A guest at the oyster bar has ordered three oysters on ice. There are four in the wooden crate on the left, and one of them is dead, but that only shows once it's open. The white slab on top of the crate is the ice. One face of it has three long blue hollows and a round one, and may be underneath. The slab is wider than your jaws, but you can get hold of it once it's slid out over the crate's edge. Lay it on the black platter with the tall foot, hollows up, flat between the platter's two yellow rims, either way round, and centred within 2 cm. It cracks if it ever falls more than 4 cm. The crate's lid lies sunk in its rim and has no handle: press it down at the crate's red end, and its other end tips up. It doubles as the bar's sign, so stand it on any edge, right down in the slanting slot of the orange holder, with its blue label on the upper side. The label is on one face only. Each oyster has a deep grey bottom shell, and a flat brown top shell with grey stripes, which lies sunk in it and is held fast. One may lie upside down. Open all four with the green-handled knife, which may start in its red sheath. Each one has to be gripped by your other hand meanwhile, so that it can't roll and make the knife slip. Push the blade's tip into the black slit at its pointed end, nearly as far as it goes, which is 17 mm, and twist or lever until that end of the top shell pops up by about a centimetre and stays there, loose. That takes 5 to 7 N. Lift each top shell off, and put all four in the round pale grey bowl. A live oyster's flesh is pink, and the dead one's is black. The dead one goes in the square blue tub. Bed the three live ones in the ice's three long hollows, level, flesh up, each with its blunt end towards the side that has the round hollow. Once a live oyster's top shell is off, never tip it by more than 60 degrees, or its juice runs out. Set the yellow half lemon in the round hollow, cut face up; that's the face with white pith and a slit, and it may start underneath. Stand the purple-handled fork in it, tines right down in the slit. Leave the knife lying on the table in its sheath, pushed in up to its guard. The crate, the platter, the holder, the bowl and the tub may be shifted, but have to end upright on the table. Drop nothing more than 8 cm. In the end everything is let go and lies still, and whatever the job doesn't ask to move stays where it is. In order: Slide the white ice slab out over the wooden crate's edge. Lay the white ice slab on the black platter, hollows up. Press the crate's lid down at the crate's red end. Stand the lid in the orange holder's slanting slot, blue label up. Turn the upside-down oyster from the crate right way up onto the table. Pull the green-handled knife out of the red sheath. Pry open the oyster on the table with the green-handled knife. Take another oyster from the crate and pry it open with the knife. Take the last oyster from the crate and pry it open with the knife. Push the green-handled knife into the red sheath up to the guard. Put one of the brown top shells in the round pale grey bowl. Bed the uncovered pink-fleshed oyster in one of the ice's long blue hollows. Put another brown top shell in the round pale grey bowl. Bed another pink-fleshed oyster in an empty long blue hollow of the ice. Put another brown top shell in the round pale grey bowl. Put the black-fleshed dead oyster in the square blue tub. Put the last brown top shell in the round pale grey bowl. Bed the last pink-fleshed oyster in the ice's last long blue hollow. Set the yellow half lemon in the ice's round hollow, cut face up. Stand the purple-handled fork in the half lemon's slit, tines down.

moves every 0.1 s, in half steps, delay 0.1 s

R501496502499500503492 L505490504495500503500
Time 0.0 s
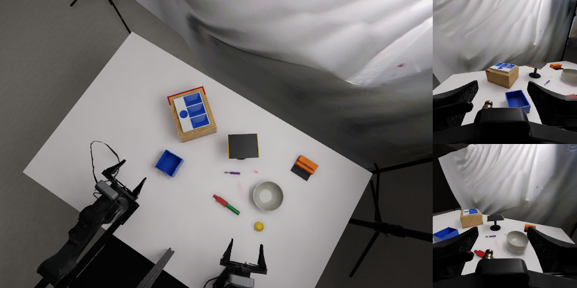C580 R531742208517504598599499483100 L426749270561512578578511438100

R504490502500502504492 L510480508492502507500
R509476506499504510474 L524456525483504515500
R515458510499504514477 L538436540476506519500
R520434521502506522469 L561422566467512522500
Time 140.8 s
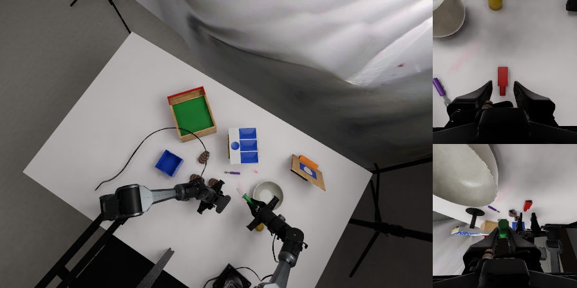C580 R540772242449567554430505428016 L504794240532591476440500420042

L504494500
L503496501
hold
hold
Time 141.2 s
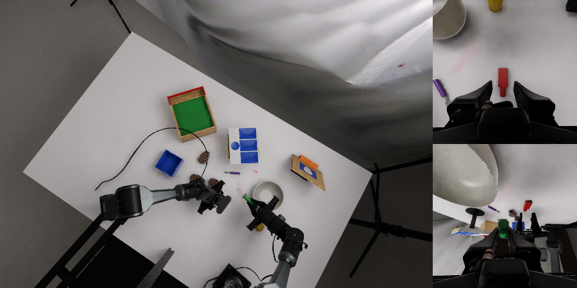C580 R540772242449567554430505428016 L505794240533591476439501420042

L500500500
L502504499
L502508499
L501514497500498500500
L502522496
L503532498
L502538496
L501538497
L498532497
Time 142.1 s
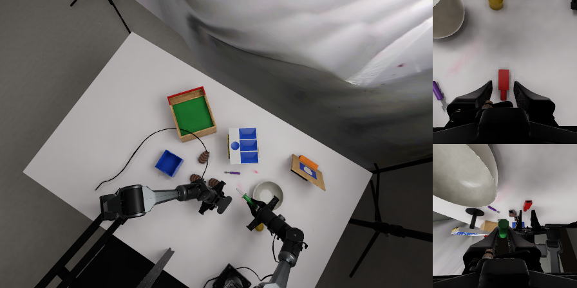C580 R540772242449567554430505428016 L506797239534591477440502420042

L496526498
L495518499
L495514499
L495514499
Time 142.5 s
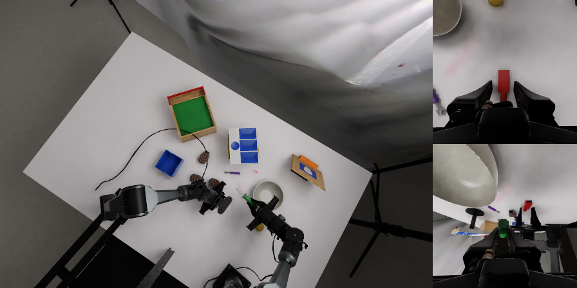C580 R540772242449567554430505428016 L506799239534591477440502420042

L495514499
L495512499
L495510499
L497506499500500500460
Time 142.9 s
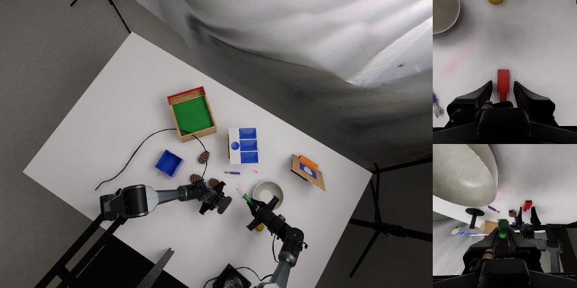C580 R540772242449567554430505428016 L506800239533591476440501420042

L498504501500500500460
L500502500500500500472
L500500500500500500477
L500500500500500500477
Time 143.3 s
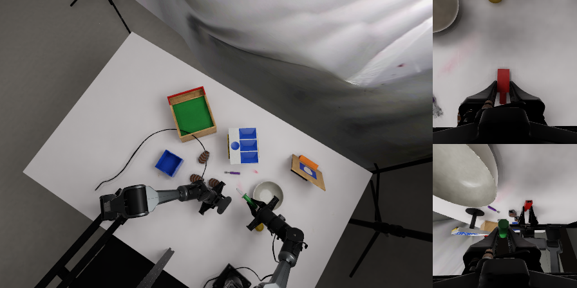C580 R540772242449567554430505428016 L506800239533591476440501420023

L500500500500500500477
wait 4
R499510494498496497490 L498492501
R496520486497492495490 L498486501
R493544469490482492490 L498472501
R492564456488474488490 L498458501
R493572450486472485490 L499442517503496501490
R494570452486472485490 L501430532504494500490
